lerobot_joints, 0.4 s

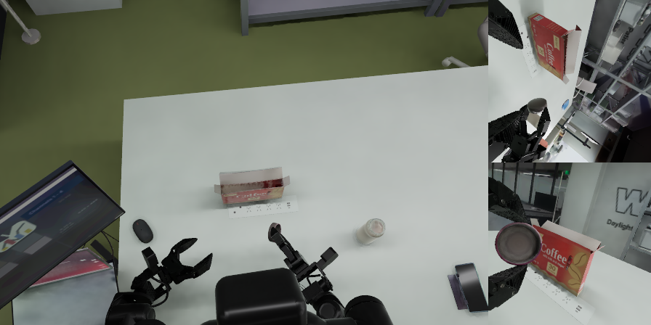R joints 33 -17 16 -107 -77 0 9, 342 -103 183, 87 39 -28, -13 -37 -92, 67. L joints 31 28 1 -109 37 11 -46, 312 126 227, 54 -82 -20, -66 -55 51, 95. Camera 70 10 1468, 39 -2 -92, -10 -99 -2
{"right_j1.pos": 33.5, "right_j2.pos": -17.1, "right_j3.pos": 16.4, "right_j4.pos": -107.3, "right_j5.pos": -76.8, "right_j6.pos": -0.4, "right_j7.pos": 8.6, "right_grip.pos": 71, "left_j1.pos": 31.5, "left_j2.pos": 28.4, "left_j3.pos": 0.5, "left_j4.pos": -108.7, "left_j5.pos": 37.2, "left_j6.pos": 10.9, "left_j7.pos": -45.7, "left_grip.pos": 100}

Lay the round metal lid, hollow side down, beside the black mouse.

{"right_j1.pos": 30.2, "right_j2.pos": -19.5, "right_j3.pos": 16.1, "right_j4.pos": -106.3, "right_j5.pos": -101.8, "right_j6.pos": 16.8, "right_j7.pos": 10.7, "right_grip.pos": 28, "left_j1.pos": 24.4, "left_j2.pos": 28.8, "left_j3.pos": -3.4, "left_j4.pos": -102.8, "left_j5.pos": 43.2, "left_j6.pos": 11.5, "left_j7.pos": -59.7, "left_grip.pos": 100}
